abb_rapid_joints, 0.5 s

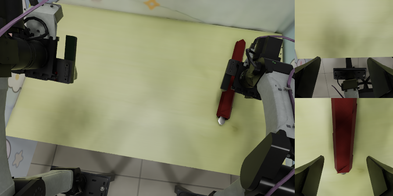R joints -6 110 86 -47 0 2, 400 -260 80, 31 -3 -95, -14 -99 -1, 79. L joints 10 85 109 -87 6 10, 277 259 309, 47 -2 -88, -2 -100 1, 87. Camera 88 -3 802, 30 6 -95, 18 -98 0
T_ROB_R: MoveAbsJ [-6.0,110.4,85.7,-47.2,0.0,2.2], vmax, fine, tool0;
T_ROB_R: g_MoveTo 79.0;
T_ROB_L: MoveAbsJ [10.0,85.2,109.3,-86.7,5.6,9.9], vmax, fine, tool0;
T_ROB_L: g_MoveTo 87.0;

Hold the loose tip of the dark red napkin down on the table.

T_ROB_R: MoveAbsJ [-5.2,113.2,87.1,-45.2,1.3,3.6], vmax, fine, tool0;
T_ROB_R: g_MoveTo 78.0;
